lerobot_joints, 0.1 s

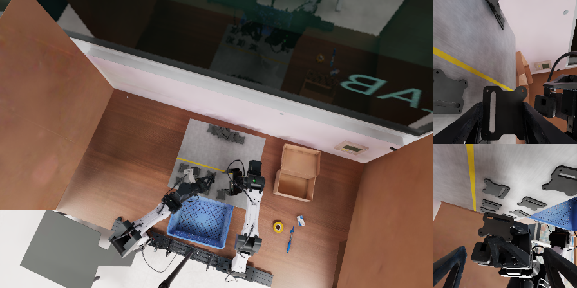R joints 9 122 120 -86 -49 76, 388 -56 235, -10 76 -65, -93 -31 -22, 78. L joints -29 87 44 23 9 -68, 386 11 199, 74 -58 -34, 6 -44 89, 39. Camera 228 -86 1475, 25 10 -96, 31 -95 -1
{"right_j1.pos": 8.6, "right_j2.pos": 121.8, "right_j3.pos": 120.2, "right_j4.pos": -86.2, "right_j5.pos": -49.4, "right_j6.pos": 76.4, "right_grip.pos": 84, "left_j1.pos": -29.3, "left_j2.pos": 86.9, "left_j3.pos": 44.1, "left_j4.pos": 22.8, "left_j5.pos": 8.6, "left_j6.pos": -68.2, "left_grip.pos": 41}

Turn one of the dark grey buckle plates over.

{"right_j1.pos": 9.8, "right_j2.pos": 125.5, "right_j3.pos": 118.5, "right_j4.pos": -85.4, "right_j5.pos": -59.5, "right_j6.pos": 89.2, "right_grip.pos": 84, "left_j1.pos": -26.3, "left_j2.pos": 86.4, "left_j3.pos": 33.2, "left_j4.pos": 47.9, "left_j5.pos": 16.3, "left_j6.pos": -85.4, "left_grip.pos": 0}
